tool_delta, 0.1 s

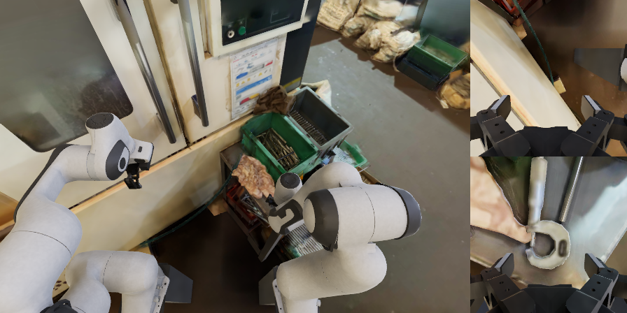R 224 1097 388, 7 100 3, 88 -5 -47, 85. L -344 823 422, 1 100 2, -2 2 -100, 85. Camera 1138, 1 85 53, 100 -1 0

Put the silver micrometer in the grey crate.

R503499513501499500500
